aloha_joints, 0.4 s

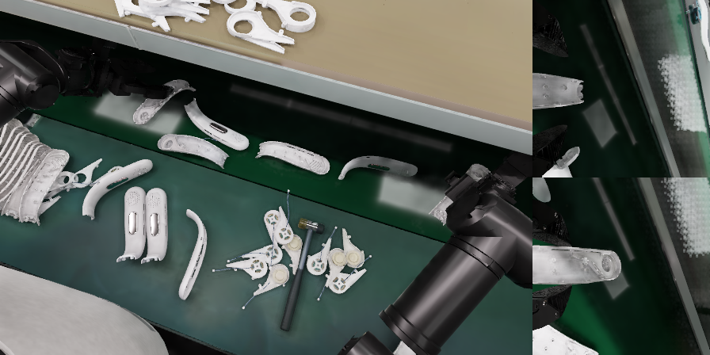R joints -24 -23 -22 -83 -25 67 -14, 557 -561 79, 57 -33 -76, -50 -87 0, 49. L joints -30 40 -29 -81 35 38 -17, 622 258 73, 66 -38 -64, -50 -87 -1, 85. Camera 146 -204 759, 38 13 -91, 33 -95 0
[-0.517, 0.704, -0.512, -1.419, 0.617, 0.666, -0.292, 0.92, -0.420, -0.393, -0.376, -1.445, -0.444, 1.165, -0.242, 0.53]

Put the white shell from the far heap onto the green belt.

[-0.517, 0.704, -0.512, -1.419, 0.617, 0.666, -0.292, 0.92, -0.421, -0.391, -0.374, -1.433, -0.442, 1.165, -0.243, 0.39]
